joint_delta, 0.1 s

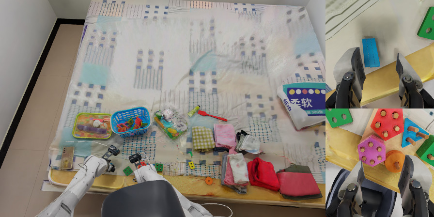R joints -80 -92 43 -76 -84 25 72, 343 54 92, 26 11 -96, 38 -92 0, 51. L joints 71 -60 -42 -65 55 -14 -45, 404 256 50, 22 -16 -96, -60 -80 0, 46. Camera 55 -38 1428, 47 -3 -88, -6 -100 0

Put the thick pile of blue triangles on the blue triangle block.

R477573537434527474504488 L516506499462498522485499
